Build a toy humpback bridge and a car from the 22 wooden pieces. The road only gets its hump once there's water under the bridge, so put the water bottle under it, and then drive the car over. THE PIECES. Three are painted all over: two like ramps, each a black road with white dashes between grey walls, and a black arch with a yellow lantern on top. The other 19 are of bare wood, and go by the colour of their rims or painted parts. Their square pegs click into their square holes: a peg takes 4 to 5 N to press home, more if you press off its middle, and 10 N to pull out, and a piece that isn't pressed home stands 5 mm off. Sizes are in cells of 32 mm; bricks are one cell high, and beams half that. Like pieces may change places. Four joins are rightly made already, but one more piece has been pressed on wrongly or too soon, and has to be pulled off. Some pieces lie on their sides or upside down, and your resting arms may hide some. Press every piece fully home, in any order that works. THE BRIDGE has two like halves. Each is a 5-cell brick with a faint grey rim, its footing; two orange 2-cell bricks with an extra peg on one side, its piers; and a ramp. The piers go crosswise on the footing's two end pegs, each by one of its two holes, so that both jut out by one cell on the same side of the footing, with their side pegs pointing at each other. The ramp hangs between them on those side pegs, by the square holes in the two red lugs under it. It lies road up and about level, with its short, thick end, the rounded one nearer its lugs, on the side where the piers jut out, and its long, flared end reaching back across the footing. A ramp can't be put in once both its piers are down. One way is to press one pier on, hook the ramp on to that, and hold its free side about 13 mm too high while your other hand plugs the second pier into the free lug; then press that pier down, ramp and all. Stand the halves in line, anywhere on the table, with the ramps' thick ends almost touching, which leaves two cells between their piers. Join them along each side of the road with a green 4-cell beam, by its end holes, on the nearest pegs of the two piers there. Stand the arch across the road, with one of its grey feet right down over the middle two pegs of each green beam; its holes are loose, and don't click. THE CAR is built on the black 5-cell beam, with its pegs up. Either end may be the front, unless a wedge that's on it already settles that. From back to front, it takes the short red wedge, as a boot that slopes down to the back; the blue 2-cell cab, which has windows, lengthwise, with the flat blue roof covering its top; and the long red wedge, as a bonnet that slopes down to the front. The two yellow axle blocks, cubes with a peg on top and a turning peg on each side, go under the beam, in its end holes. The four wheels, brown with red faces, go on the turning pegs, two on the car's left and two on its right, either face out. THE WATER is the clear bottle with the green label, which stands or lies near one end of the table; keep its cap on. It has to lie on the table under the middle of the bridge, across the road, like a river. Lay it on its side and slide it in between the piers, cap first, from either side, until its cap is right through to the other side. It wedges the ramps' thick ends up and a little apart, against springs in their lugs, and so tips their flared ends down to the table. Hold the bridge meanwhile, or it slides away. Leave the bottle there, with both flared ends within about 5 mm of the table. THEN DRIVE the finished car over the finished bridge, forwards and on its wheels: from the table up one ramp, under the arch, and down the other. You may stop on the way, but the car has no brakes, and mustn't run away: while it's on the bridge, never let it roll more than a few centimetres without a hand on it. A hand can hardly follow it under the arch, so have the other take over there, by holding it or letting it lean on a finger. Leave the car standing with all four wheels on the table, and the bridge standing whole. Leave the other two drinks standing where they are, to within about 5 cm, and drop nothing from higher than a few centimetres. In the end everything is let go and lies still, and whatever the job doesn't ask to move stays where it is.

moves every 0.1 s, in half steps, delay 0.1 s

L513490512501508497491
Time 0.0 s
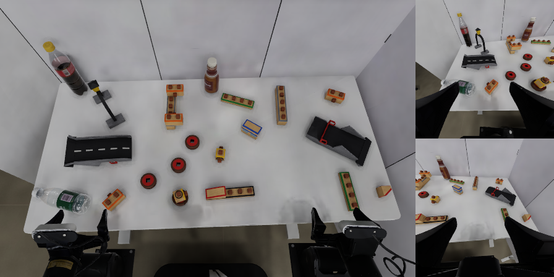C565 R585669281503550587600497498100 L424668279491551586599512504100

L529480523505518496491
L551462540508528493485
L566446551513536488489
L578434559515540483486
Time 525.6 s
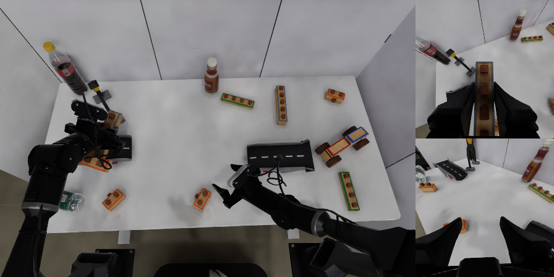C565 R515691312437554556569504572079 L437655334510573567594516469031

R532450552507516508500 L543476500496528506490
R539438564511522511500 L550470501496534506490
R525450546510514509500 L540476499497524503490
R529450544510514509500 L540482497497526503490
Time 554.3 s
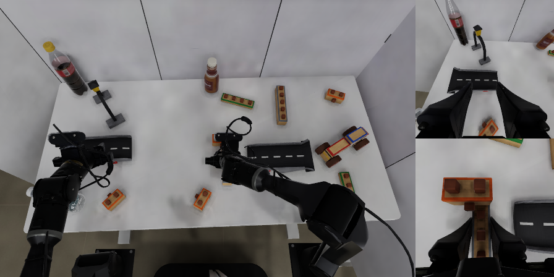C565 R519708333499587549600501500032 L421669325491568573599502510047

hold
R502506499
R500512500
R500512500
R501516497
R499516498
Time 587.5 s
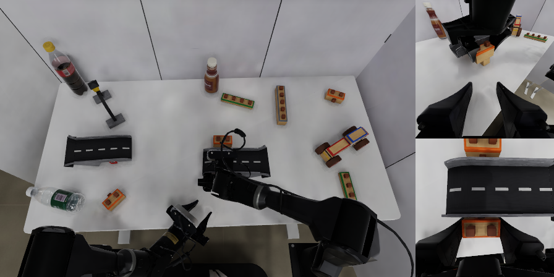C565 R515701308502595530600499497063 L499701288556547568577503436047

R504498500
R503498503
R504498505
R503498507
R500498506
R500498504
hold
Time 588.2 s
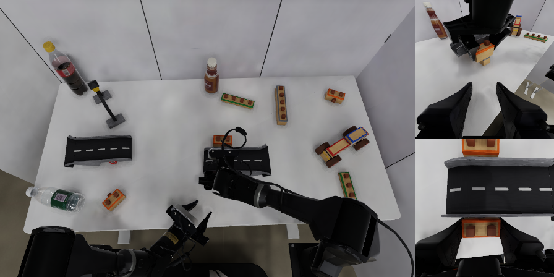C565 R516700309502595530600499497063 L499701288556547568577503436047

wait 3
R496498502
R497498503
R498500505
R500500504
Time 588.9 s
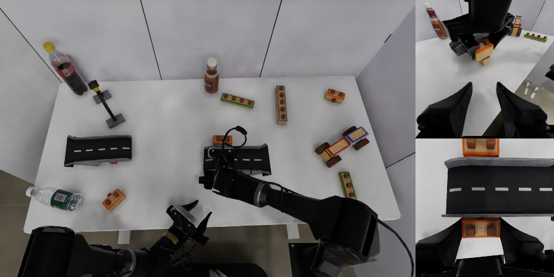C565 R515700310502595530600499497063 L499701288556547568577503436047

R500502504
R500502504
R498502505
R498502505
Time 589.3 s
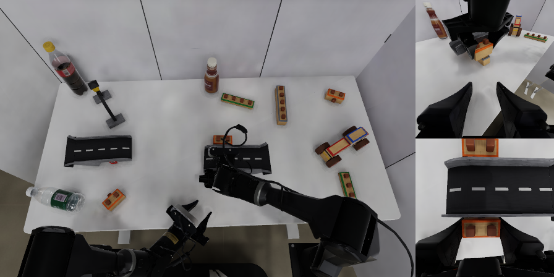C565 R516700311502595531600499497063 L499701288556547568577503436047

R500502504
R500502504
R498500505
R499502507
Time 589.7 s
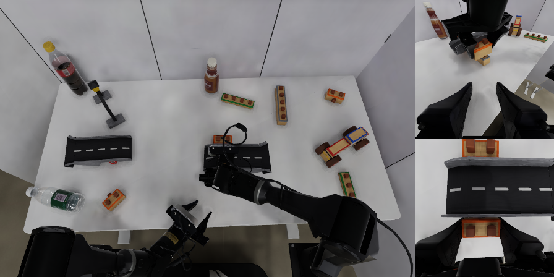C565 R516700312502595530600499497063 L499701288556547568577503436047

R500502506
R500500506
R499500507
R499500507
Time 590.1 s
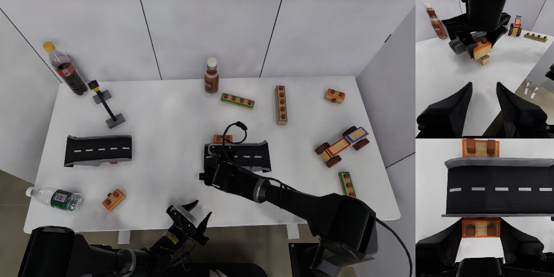C565 R516700313502595530600498497063 L499701288556547568577503436047

R500500504
hold
hold
hold
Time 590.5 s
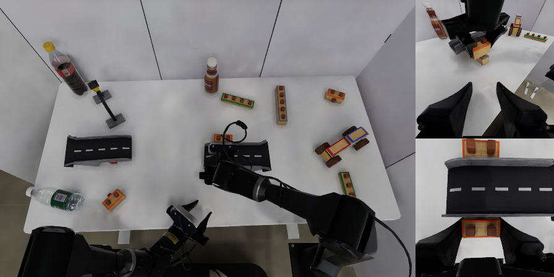C565 R516700313502595530600498497063 L499701288556547568577503436047

R498500490
R498500479
R499500472
R501500470
R504500472
R504500483
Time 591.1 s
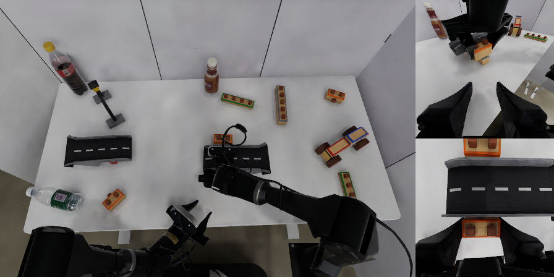C565 R515700311502595530600499497063 L499701288556547568577503436047

R505500491
R504500498
R505500502
R503500503
R502500506
R503500507
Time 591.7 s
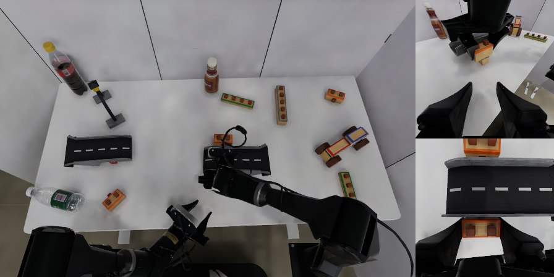C565 R515700310502595530600499497063 L499701288556547568577503436047

R503500507
R502500506
hold
hold
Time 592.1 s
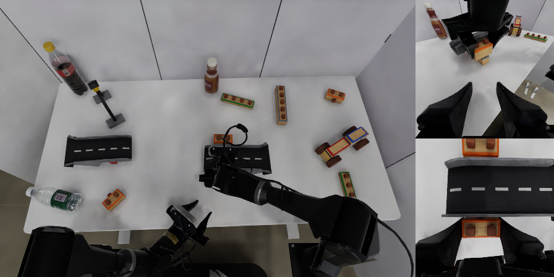C565 R516700311502595530600499497063 L499701288556547568577503436047

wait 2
R499502503
hold
R500500504
R500500506
R501500508
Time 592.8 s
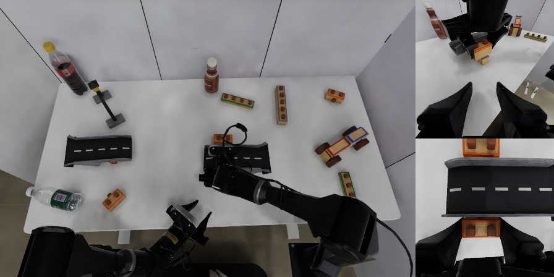C565 R516700311502595530600499497063 L499701288556547568577503436047

R501500508
R499500507
R499500507
R500500504
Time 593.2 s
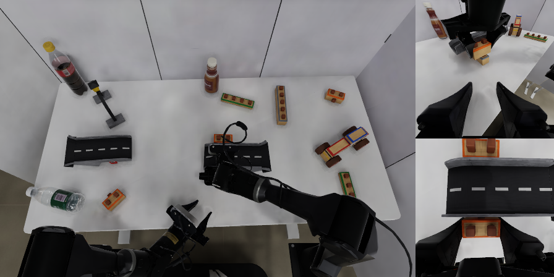C565 R516700313502595530600499497063 L499701288556547568577503436047

R500500506
R500500506
R499498507
R499498507
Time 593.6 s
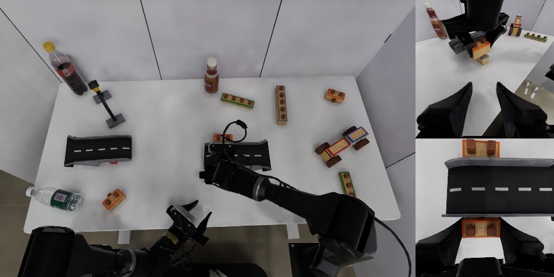C565 R516700314502595530600498497063 L499701288556547568577503436047

R499500507
hold
hold
hold
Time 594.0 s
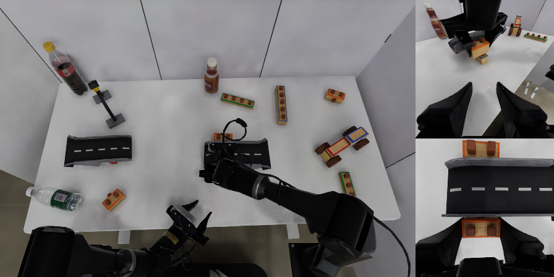C565 R516700315502595530600498497063 L499701288556547568577503436047

hold
R500500500493500503490
R500500500487500505490
R500500500484500504490
R501502497484500502490
R501504497489502500490
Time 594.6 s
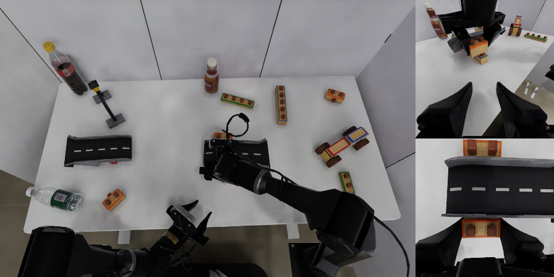C565 R515700315499597525600502497063 L499701288556547568577503436047

R502502499494504500490
hold
hold
hold
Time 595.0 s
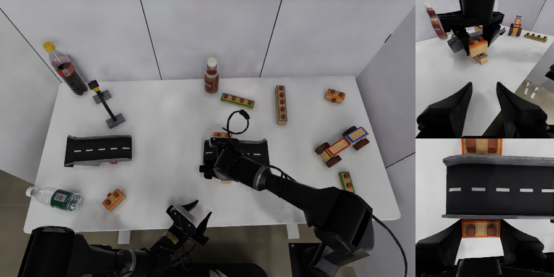C565 R515700316499598522600502496063 L499701288556547568577503436047

R501502497
hold
R502504499499502498490
R504504498
R502506499
R502506499
R502506499
R501506497
R503506497
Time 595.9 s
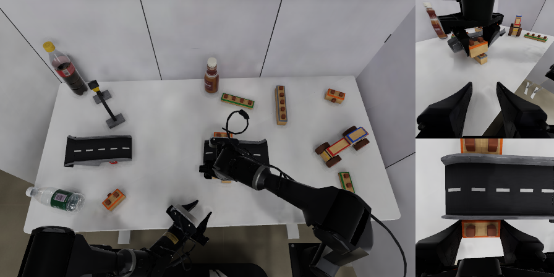C565 R515700316499598521600502496063 L499701288556547568577503436047

R503504497
R503504497
R503504497
R503504497
R503504497
R503504497
R503504497
R503504497
R503504497
R502504499
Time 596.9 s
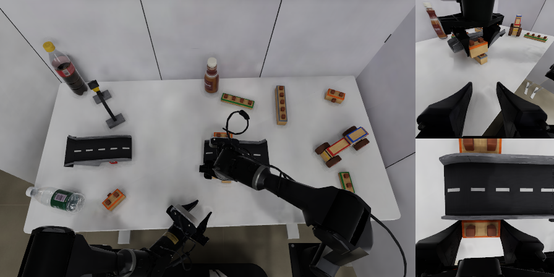C565 R515701315500598521600501495063 L499701288556547568577503436047

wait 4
R501504502502500499490
R501504502
R498504501504500500490
R498504501
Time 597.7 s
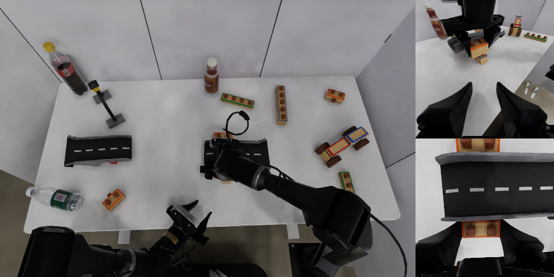C565 R516701315501598521600500494063 L499701288556547568577503436047

R498504501504500500490
R498506501
R498506501504500500490
R498508501
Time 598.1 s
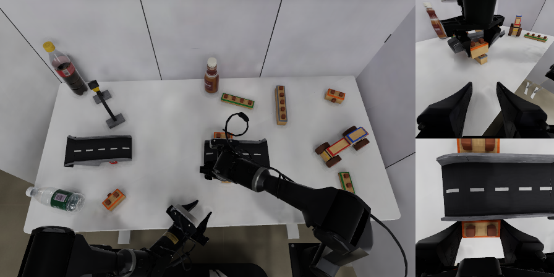C565 R516701316501597523600500495063 L499701288556547568577503436047

R498510501504500500490
R499512498
R499514498
R499510498
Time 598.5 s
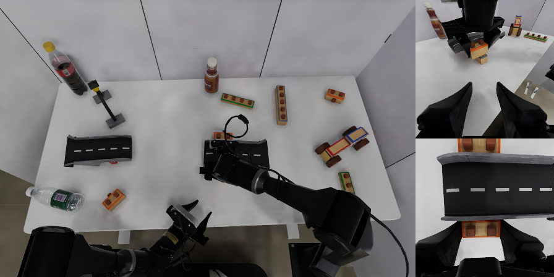C565 R516702316501597526600501494063 L499701288556547568577503436047

R499504498
R499504498
R499504498
R499504498
R499504498
R499504498
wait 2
R502508495499500498490
R506512493496500495490
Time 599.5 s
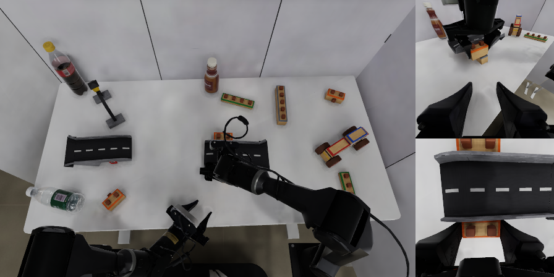C565 R516703316501597526600501494063 L499701288556547568577503436047

R507516491496500495490
R509518490493500494490
R511522489493500492490
R511522489493500492490
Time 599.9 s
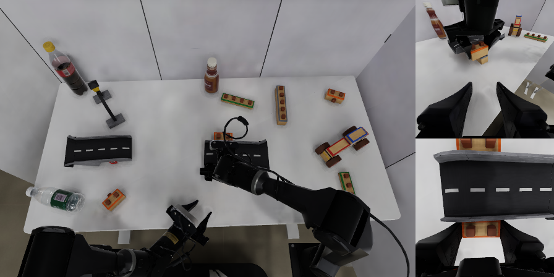C565 R516703316501596526600501495063 L499701288556547568577503436047

R511522489493502492490
R510522487493502492490
R511522489493502492490
R511520489493502494490
R515532483490502491490
R520544479488502486490
R526554474484502483490
R531562470482502482490
R527558472482504483490
R526554474485504484490
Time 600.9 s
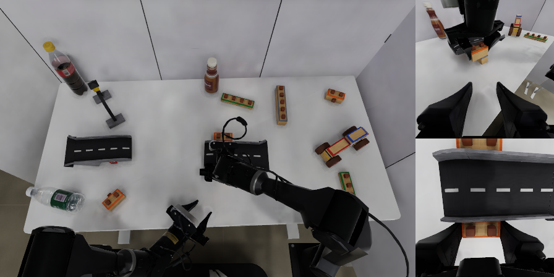C565 R516704316502597526600500495063 L499701288556547568577503436047

R515530483490502491490
R502506495497502497490
R504510494
R507514491494502496490
R504506494496502500490
R501498497498502501490
R499498498
R498498501501502502490
R500492500
R500488500
R500484500
R500478500
R500476500
R498472501
R498472501
R497474499
R497476499
R496476502
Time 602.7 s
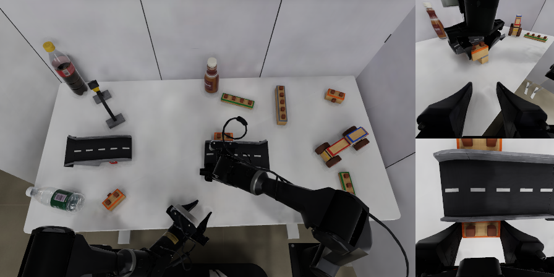C565 R516704316502597526600499495063 L499701288556547568577503436047

R496476502
R496476502
R496476502
R496476502
R494478502
R493482503
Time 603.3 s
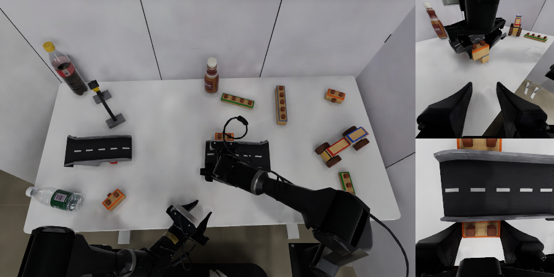C565 R516703315503597525600499494063 L499701288556547568577503436047

R494488502
R494492502
R494494502
R494494502
R494494502
R494494502
R494494502
R494494502
R494494502
R496496502
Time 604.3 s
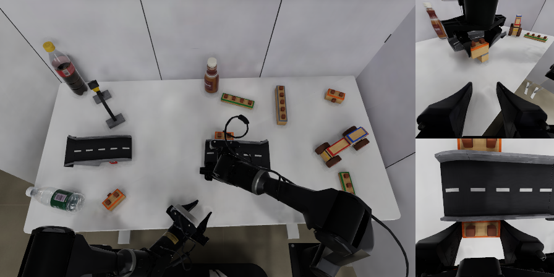C565 R516701315502597526600500494063 L499701288556547568577503436047

R498496501
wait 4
R499506503
R499512503
R500516500
R500522500
R503526501
R503526501
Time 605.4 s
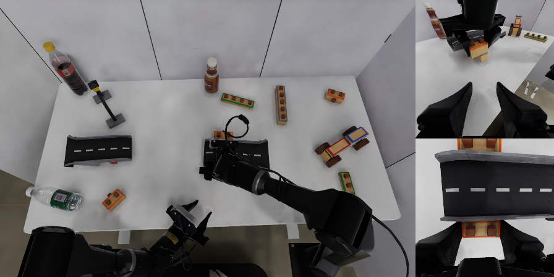C565 R515701316500596526600501494063 L499701288556547568577503436047

R504524500
R504520500
R504518500499500498517
R504518500499500498517
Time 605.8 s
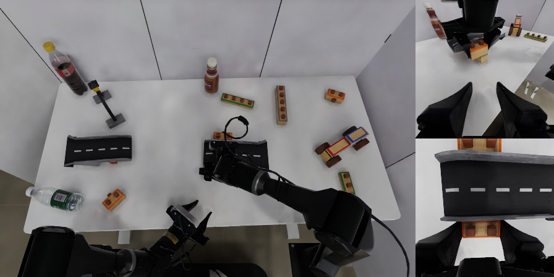C565 R515702315500596526600502495066 L499701288556547568577503436047

R504518500498500496511
R508518499
R508518499
R508518499
R509518501
R508518499
R508518499
R508518499
R508518499
R509518501
R508518499
R508516499
R508514499
R506514500
R506514498
R507514497
R507514497
R508514499
R508514499
R507514497
R506514498
R508488493
R508460488
R509432511500500500500
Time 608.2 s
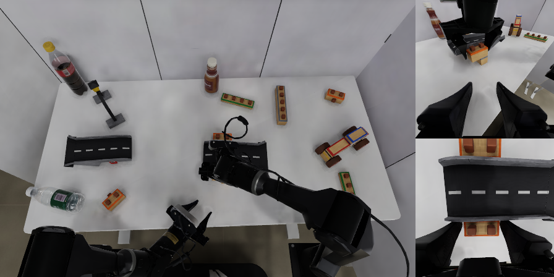C565 R515702316500596527600502495079 L499701288556547568577503436047

R509412533504500505500
R514412566511500511500
R522418592516500513500
R530444594516500508495
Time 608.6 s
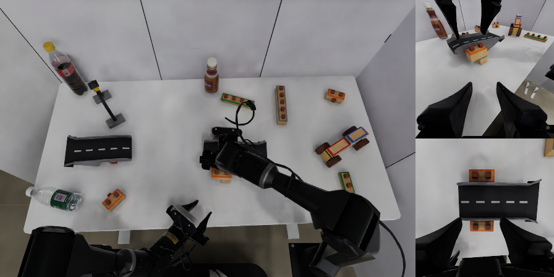C565 R516688323496595532600505495079 L499701288556547568577503436047

R531464587514500507495
R527478582513500505500
R528490584512500504494
R529500583512500504494
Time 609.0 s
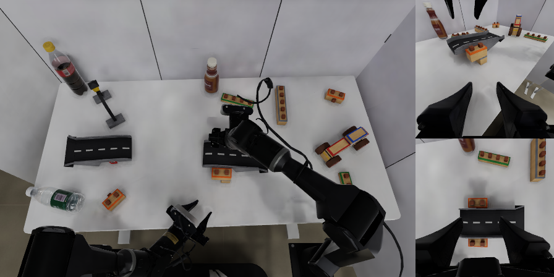C565 R521681337493592540599510495073 L499701288556547568577503436047

R535508585512500502500
R524510559509498501500
R527508560509500501495
R533508564511500500495
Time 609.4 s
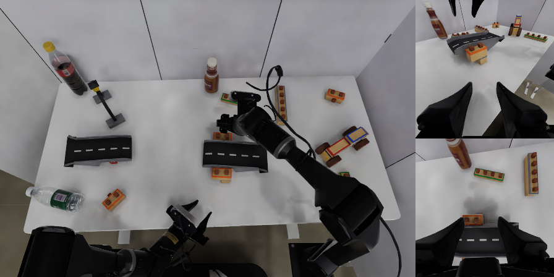C565 R526681349492589545599511495068 L499701288556547568577503436047

R542510578513500499500
R532508558508500499500
R537508558510500498494
R543506562512500497494
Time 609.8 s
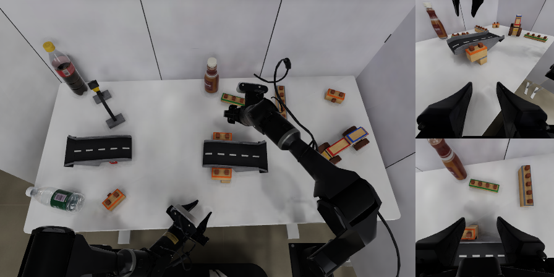C565 R532682359493587549599511495064 L499701288556547568577503436047

R554508573514500497500
R540506555509500496500
R543506554509500496494
R549504558511500495494
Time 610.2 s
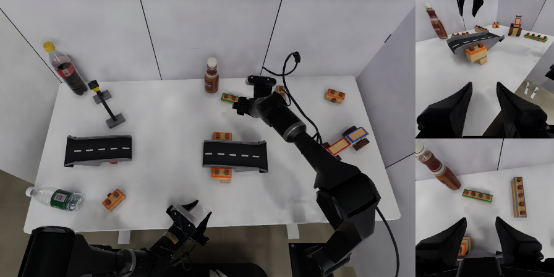C565 R539683367494584554599510495059 L499701288556547568577503436047

R562506568513502495500
R547506552511502495500
R548510549511500495500
R553514552512500493500
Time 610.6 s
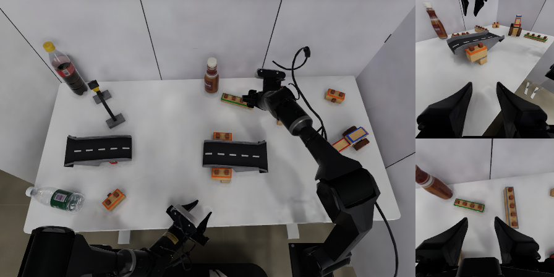C565 R548684376497581558599508494055 L499701288556547568577503436047

R565518560512500493500
R550516544509502494500
R549524541509500494500
R552532542510500494500
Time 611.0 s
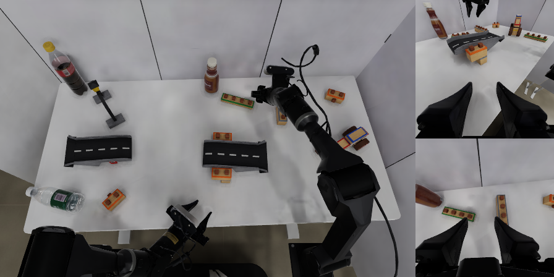C565 R556686383500578562600506493055 L499701288556547568577503436047

R559542545512500493500
R547540531509500494500
R541542522505500496500
R535540518505500496500
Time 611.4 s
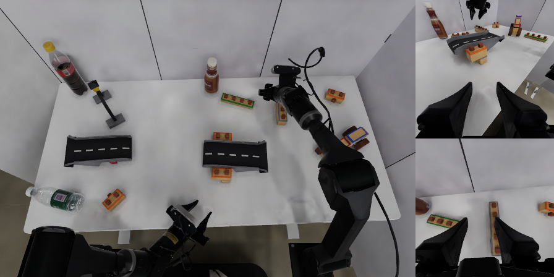C565 R564690389502574567600503493055 L499701288556547568577503436047

R537540517
R535538516504500498500
R526530511
R520528507
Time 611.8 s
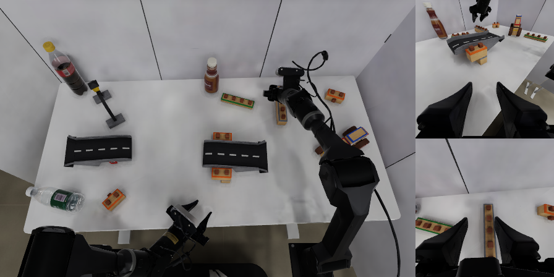C565 R569694392503572569600502493055 L499701288556547568577503436047

R517526506501500497500
R517526506
R519526505
R519526503
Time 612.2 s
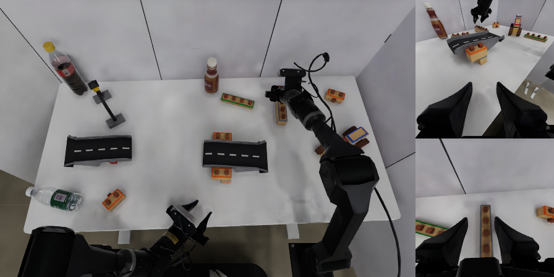C565 R571696393504571570600501494055 L499701288556547568577503436047

R519526503500500500500
R513524501
R509520501
R506518500
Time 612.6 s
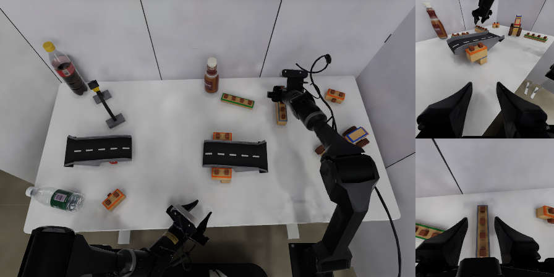C565 R573698394504570571600501493055 L499701288556547568577503436047

R506516498
R506514498
R506514498
R506514498
R506514498
R506514498
R506514498
R506514498
R506512498
R504510498
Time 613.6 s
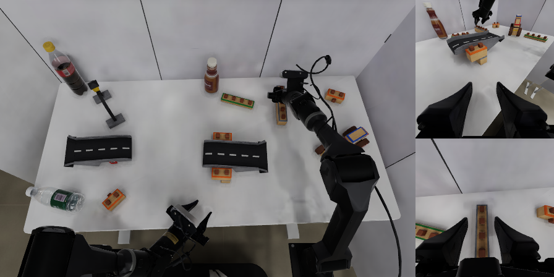C565 R574699394504571571600501493055 L499701288556547568577503436047

R500506500
hold
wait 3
R499514513
R501524523503500501500
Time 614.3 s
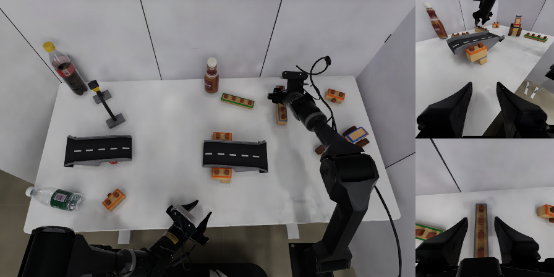C565 R574700394504571570600501494055 L499701288556547568577503436047

R500522526
R502514525
R502508525
R503504523
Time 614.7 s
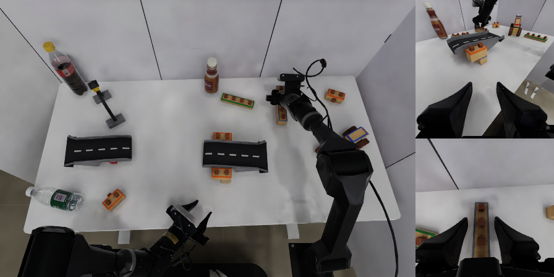C565 R574706396504572570600500494055 L499701288556547568577503436047

R502500516
R502498514
R500498517
R500500517
